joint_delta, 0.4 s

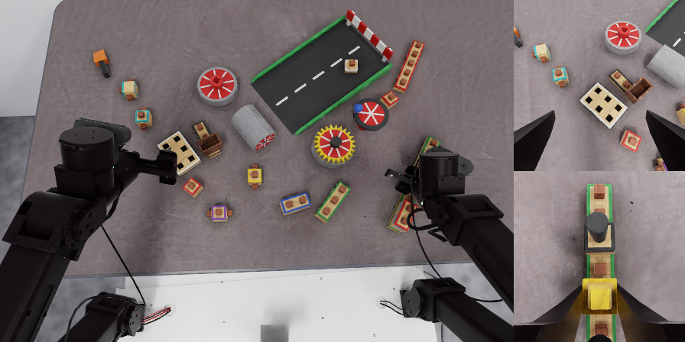R joints 2 67 29 -24 17 30, 255 -346 40, 44 -29 -85, -54 -84 1, 31. L joints -15 62 55 -38 -1 0, 308 230 190, 67 -16 -72, -23 -97 0, 91. Camera 76 32 765, 30 -1 -95, -5 -100 0

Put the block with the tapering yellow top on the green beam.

R500492518461494498469 L500500500500500500501
